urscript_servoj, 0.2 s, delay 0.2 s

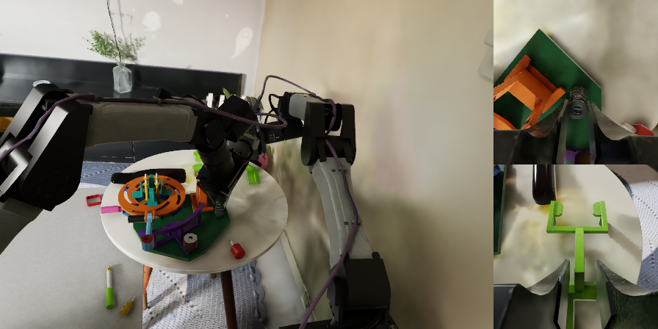R joints -6 158 142 -73 -73 -89, 533 -212 56, 11 95 -28, 99 -11 0, 27. L joints -56 139 123 -45 -8 -10, 329 -145 61, 39 -33 -86, -69 -73 -3, 21. Camera -269 -20 560, 80 -24 -55, -21 -97 11
servoj([-0.1054, 2.7616, 2.4782, -1.2658, -1.2803, -1.5536]) # right
rq_move(176) # right
servoj([-0.9759, 2.4263, 2.1482, -0.7794, -0.1351, -0.1721]) # left
rq_move(194) # left

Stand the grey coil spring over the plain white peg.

servoj([-0.1056, 2.7550, 2.4772, -1.2692, -1.2746, -1.5543]) # right
rq_move(174) # right
servoj([-0.9772, 2.4012, 2.1446, -0.7826, -0.1355, -0.1669]) # left
rq_move(255) # left
